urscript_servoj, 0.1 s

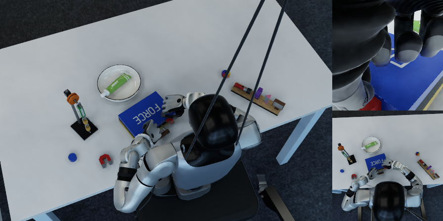R joints -25 -24 40 -10 -52 -15 44, 251 31 61, -35 25 -90, 46 88 7, 0, tips -42 85 123, -38 98 122, -32 75 77, -47 78 73, -57 80 60. L joints 24 41 -1 -46 87 -45 -27, 198 139 58, 27 27 -92, 50 -86 -11, 41, tips 11 70 134, 10 125 131, 14 82 77, 29 84 75, 42 84 66. Camera -418 243 1305, 49 -14 -86, -28 -96 0
servoj([-0.4288, -0.4233, 0.7002, -0.1720, -0.9026, -0.2580, 0.7664]) # right
rq_move(255) # right
set_thumb([-0.042, 0.085, 0.123]) # right
set_index([-0.038, 0.098, 0.122]) # right
set_middle([-0.032, 0.075, 0.077]) # right
set_ring([-0.047, 0.078, 0.073]) # right
set_little([-0.057, 0.080, 0.060]) # right
servoj([0.4162, 0.7212, -0.0088, -0.8108, 1.5144, -0.7815, -0.4749]) # left
rq_move(132) # left
set_thumb([0.011, 0.070, 0.134]) # left
set_index([0.010, 0.125, 0.131]) # left
set_middle([0.014, 0.082, 0.077]) # left
set_ring([0.029, 0.084, 0.075]) # left
set_little([0.042, 0.084, 0.066]) # left

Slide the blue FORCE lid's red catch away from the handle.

servoj([-0.4219, -0.4260, 0.7057, -0.1454, -0.9098, -0.2741, 0.7366]) # right
servoj([0.4238, 0.7029, -0.0247, -0.7759, 1.5865, -0.7802, -0.4243]) # left
rq_move(130) # left
